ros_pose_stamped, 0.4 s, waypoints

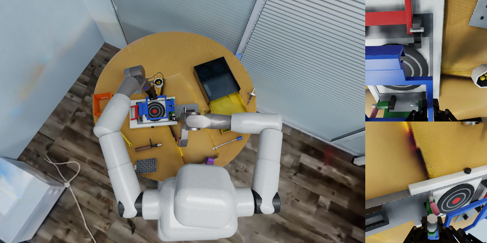R 436 91 92, 38 35 -86, -7 93 35, 16. L 565 193 92, 1 -26 -97, 100 7 -1, 9. Camera 38 52 1227, 31 -1 -95, -2 -100 0
right_pose: {position: {x: 0.4358, y: 0.0907, z: 0.0919}, orientation: {x: 0.002, y: 0.964, z: 0.181, w: 0.196}}
right_gripper: {position: 0.0156}
left_pose: {position: {x: 0.5646, y: 0.1935, z: 0.0915}, orientation: {x: 0.676, y: 0.726, z: -0.091, w: 0.094}}
left_gripper: {position: 0.0094}

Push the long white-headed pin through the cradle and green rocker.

right_pose: {position: {x: 0.4459, y: 0.0903, z: 0.0929}, orientation: {x: 0.005, y: 0.963, z: 0.181, w: 0.201}}
right_gripper: {position: 0.0000}
left_gripper: {position: 0.0000}
